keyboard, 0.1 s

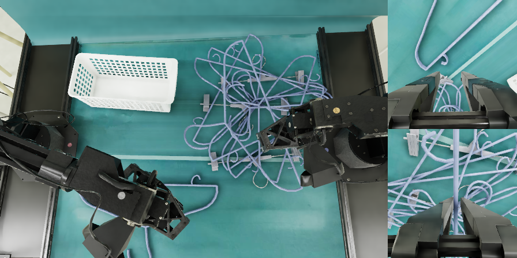R 211 623 141, 0 100 3, -95 1 -30, 3. L -83 571 -4, -3 100 2, -71 -3 70, 23. Camera 799, -1 97 26, 100 1 0

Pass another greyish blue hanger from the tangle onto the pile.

R> a9 r2 s3 q3 x3 L> d6 r1 w11 e3
